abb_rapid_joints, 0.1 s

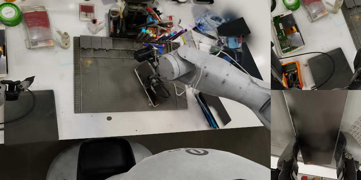R joints -24 -59 0 -85 -17 33 69, 373 -124 18, 0 0 -100, 43 -91 0, 64. L joints 110 -79 -121 -133 52 -30 -62, 351 345 225, 76 -22 -61, -28 -96 0, 120. Camera 154 199 856, 22 -28 -93, -6 -96 28
T_ROB_R: MoveAbsJ [-24.5,-59.0,-0.5,-85.0,-17.2,33.5,69.3], vmax, fine, tool0;
T_ROB_R: g_MoveTo 63.8;
T_ROB_L: MoveAbsJ [109.9,-79.3,-121.1,-132.7,52.0,-29.7,-61.6], vmax, fine, tool0;
T_ROB_L: g_MoveTo 120.2;

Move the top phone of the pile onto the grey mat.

T_ROB_R: MoveAbsJ [-24.4,-59.2,-0.7,-85.1,-17.0,33.8,69.4], vmax, fine, tool0;
T_ROB_R: g_MoveTo 92.1;
